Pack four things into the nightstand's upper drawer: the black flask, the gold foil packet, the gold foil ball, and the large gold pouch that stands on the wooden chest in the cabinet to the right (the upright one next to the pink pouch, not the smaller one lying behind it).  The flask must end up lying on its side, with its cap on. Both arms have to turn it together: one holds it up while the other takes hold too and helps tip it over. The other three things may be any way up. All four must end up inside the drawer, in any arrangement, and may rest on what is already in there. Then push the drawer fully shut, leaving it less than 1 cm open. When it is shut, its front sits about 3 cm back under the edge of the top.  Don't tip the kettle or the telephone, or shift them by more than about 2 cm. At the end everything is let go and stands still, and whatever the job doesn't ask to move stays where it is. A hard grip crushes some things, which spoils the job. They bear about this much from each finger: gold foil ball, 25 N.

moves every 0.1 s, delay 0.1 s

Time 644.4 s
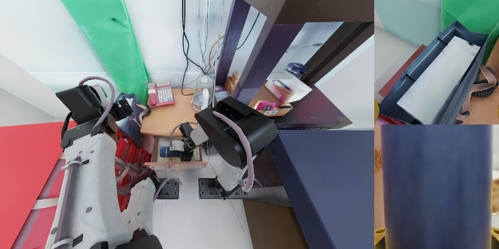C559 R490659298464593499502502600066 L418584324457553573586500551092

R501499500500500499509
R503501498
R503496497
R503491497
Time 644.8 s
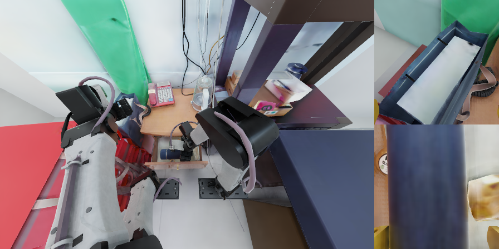C559 R490658299463593500502501600076 L418584324457553573586500551092

R503484498
R502480498
R502474498
R502470499
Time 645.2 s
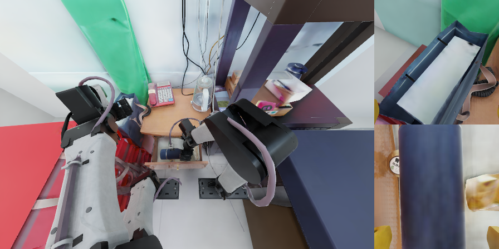C559 R490651299464593500502501600076 L418584324457553573586500551092

R501464500
R501461501
R500469501
R500479501
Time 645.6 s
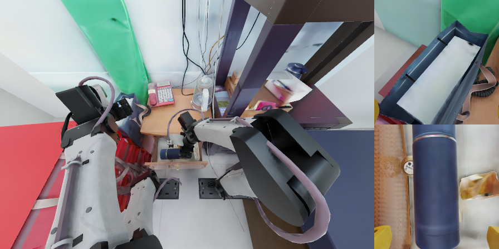C559 R490638299464593500502501600076 L418584324457553573586500551092

R502493498
R503500497
R502503497498500498500
R502503497
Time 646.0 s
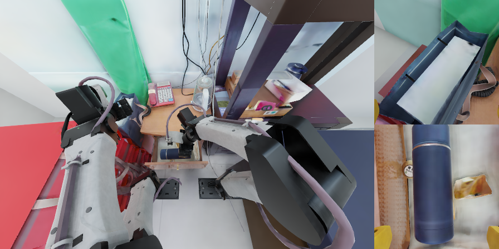C559 R490634299463593501502500600076 L418584324457553573586500551092

R502503498
R502503497
R502503498
R502503498
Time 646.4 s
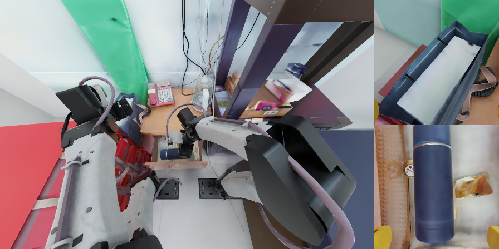C559 R490634299463593501502500600076 L418584324457553573586500551092

R501503499
R501503499
R501503499
R501503499
R501503499
R501502499
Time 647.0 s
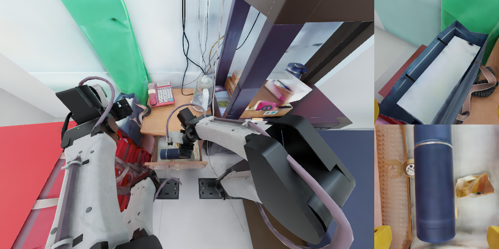C559 R490634299464593500502501600076 L418584324457553573586500551092

hold
hold
hold
R503500493500500497460
R506501486501500493460
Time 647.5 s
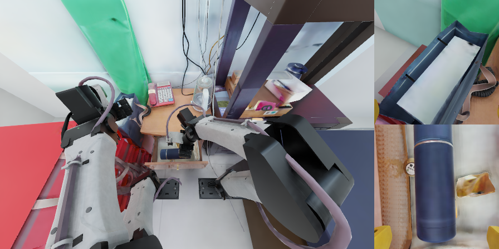C559 R490634299465594499502501600066 L418584324457553573586500551092

R513500471502501487460
R521499459504502481470
R528503452505503477481
R530506453507505476500
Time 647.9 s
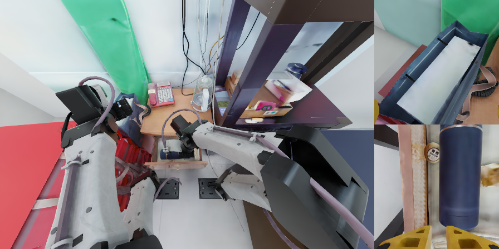C559 R493634287479598498498502600008 L418584324457553573586500551092

R527514465507507480500
R522520475508508485500
R517527486507508491500
R512532492506507495500
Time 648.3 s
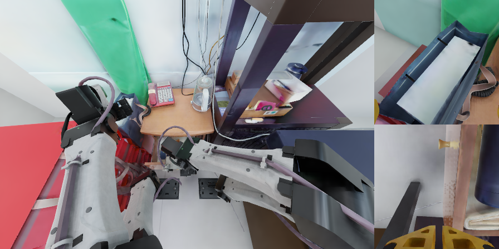C559 R498637274498600503497497600004 L418584324457553573586500551092

R512532496504505496500
R513531496502504496500
R512525501502503496500
R512521505503502496500
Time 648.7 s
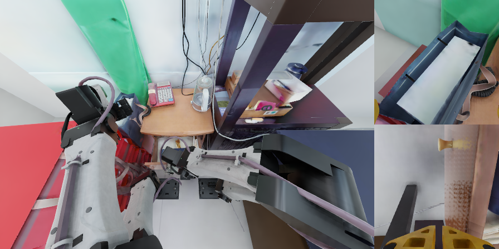C559 R498647273500600507501493600004 L418584324457553573586500551092

R511515512505501497500
R512512517506500497500
R513512524511500497500
R514513532516501496500
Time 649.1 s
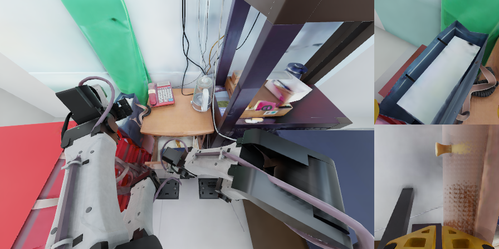C559 R497650275498599510501490599004 L418584324457553573586500551092

R518514537521501494500
R519514540523501493500
R521514542525502492500
R521513545526503492500
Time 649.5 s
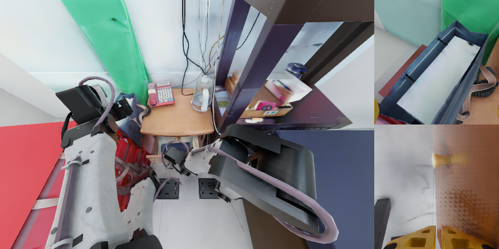C559 R496656284495596526501474597003 L418584324457553573586500551092

R522513548527504491500
R524513548527504490500
R525513547526504490500
R526512545524504490500
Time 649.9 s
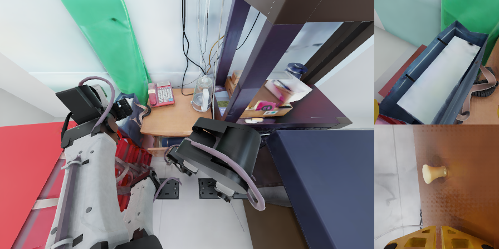C559 R495662297493587549503451587003 L418584324457553573586500551092

R526511542522504489500
R525510540519504489500
R523508539517504489500
R518506541516503491500
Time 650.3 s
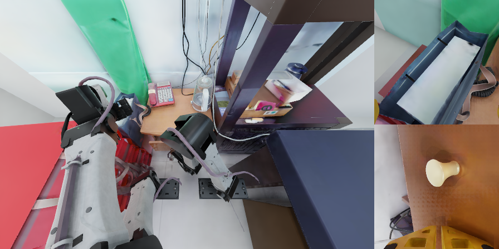C559 R497668309496575566503434575003 L418584324457553573586500551092

R514503540515503492500
R513503538513503493500
R512501532510503494500
R512500529508503494500
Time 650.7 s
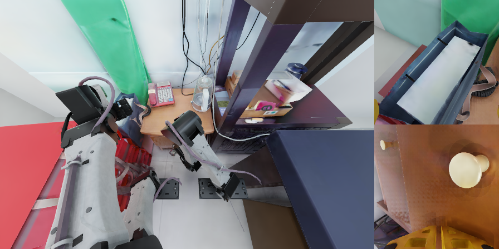C559 R499671319497567575501425567003 L418584324457553573586500551092

R511497522506503495500
R510496518505503496500
R509495513504503497500
R509495510504503498500
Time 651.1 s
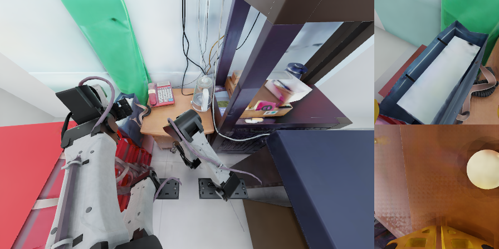C559 R499672324499564577499423564003 L418584324457553573586500551092

R509495509504503499500
R509495509503504499500
R509495508503504499500
R509495508503504499500
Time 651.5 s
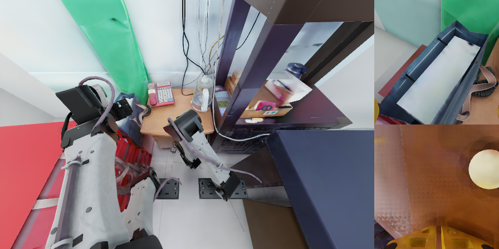C559 R499673325499564577498423564003 L418584324457553573586500551092

R508495508503503499500
R506495506503503499500
R504497504502502499500
R504496504502502499500
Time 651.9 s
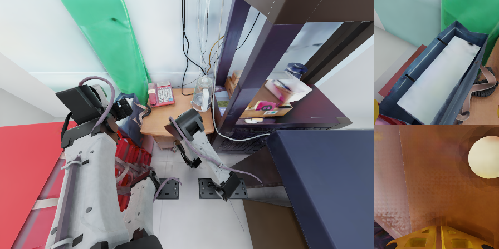C559 R500672325500563577498423563003 L418584324457553573586500551092

R504496504502503499500
R504496504502503499500
R504496504502503500500
R504496504502503500500
R504496504502503500500
R503496504502503500500
R503496504502503500500
R503496504502503500500
R503495496502502500540
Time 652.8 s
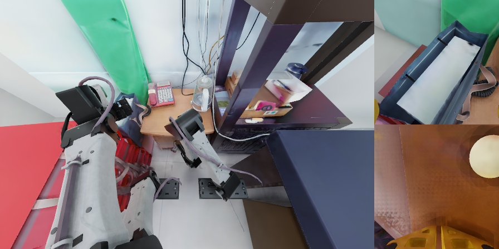C559 R500672325500563577498423563003 L418584324457553573586500551092

R503493488502502500540
R501486478504503501528
R498482469505504502509
R498475460498504504500
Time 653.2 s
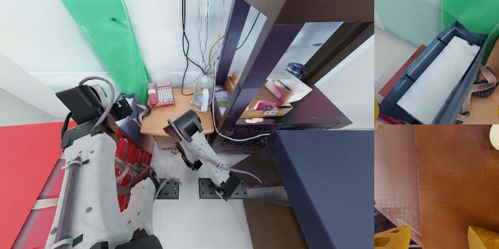C559 R502671321503563578497422563048 L418584324457553573586500551092

R501471455490505507500
R502460460484508512500
R498455465480510517500
R495454468478510522500
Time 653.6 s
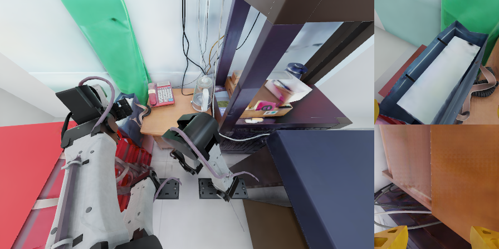C559 R507661309513571569498431572049 L418584324457553573586500551092

R493459469476510525500
R497464476475511526500
R496465483475511528500
R496465487476510528500
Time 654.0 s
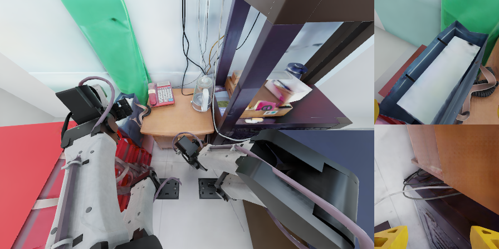C559 R513644302511586550521449584049 L418584324457553573586500551092

R496465487475508528500
R495465487475506528500
R494463488476505528500
R489468489481502526500
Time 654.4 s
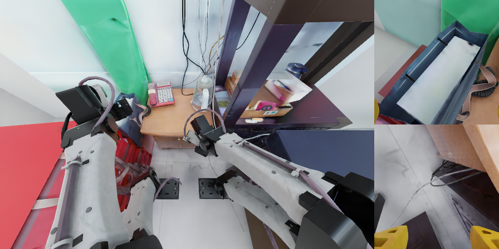C559 R520631300502596526547476585049 L418584324457553573586500551092

R485473491486499524500
R482485491491496518500
R480493492494494514500
R481499491495494510500
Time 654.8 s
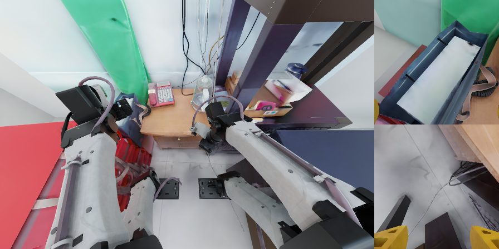C559 R522623300488598516555493583049 L418584324457553573586500551092

R483500490495495509500
R485500491495496508500
R486500491495496507500
R487500493496497506500
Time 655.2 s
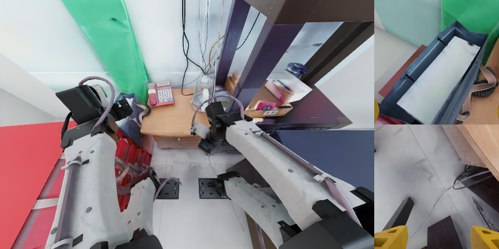C559 R520623299485598514554496584049 L418584324457553573586500551092

R490499495498497505500
R493499497499498504500
R495500498
R498500499
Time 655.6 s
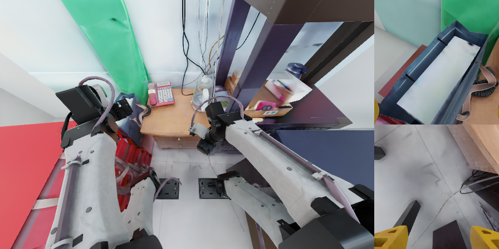C559 R518623298480597512552501585049 L418584324457553573586500551092

hold
hold
hold
hold
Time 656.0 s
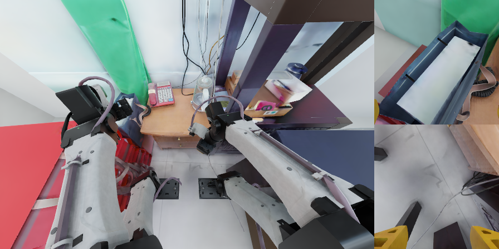C559 R517623298479597511552501585049 L418584324457553573586500551092

hold
hold
hold
hold
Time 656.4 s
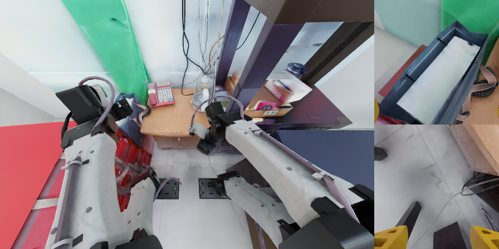C559 R517623298479597511552501586049 L418584324457553573586500551092

hold
hold
hold
hold
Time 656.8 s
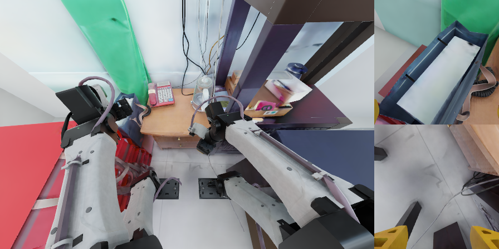C559 R517623298479597511552501586049 L418584324457553573586500551092

hold
hold
hold
hold
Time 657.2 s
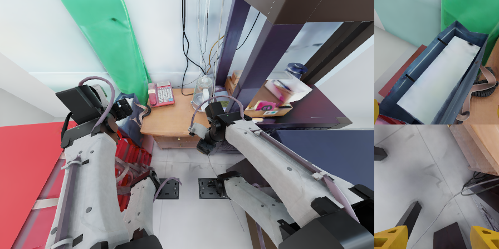C559 R517623298479597511552501586049 L418584324457553573586500551092

done
